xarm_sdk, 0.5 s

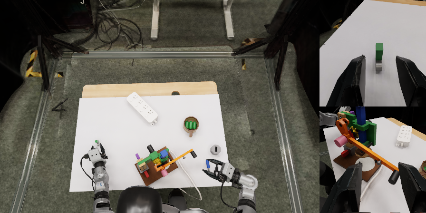R 195 -239 217, 44 86 -24, 89 -46 0, 42. L 324 276 69, 90 28 -35, 30 -96 0, 35. Camera 65 -42 1196, 38 0 -92, -3 -100 -1
right.set_servo_cartesian([195.2, -239.3, 217.4, -179.0, -75.8, 61.9])
right.set_gripper_position(449)
left.set_servo_cartesian([323.5, 275.9, 69.2, -179.4, -69.7, 16.7])
left.set_gripper_position(372)

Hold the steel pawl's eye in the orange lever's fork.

right.set_servo_cartesian([196.6, -239.7, 218.3, -179.9, -76.0, 63.0])
right.set_gripper_position(460)
left.set_servo_cartesian([334.7, 281.9, 63.3, -179.8, -69.6, 16.6])
left.set_gripper_position(369)
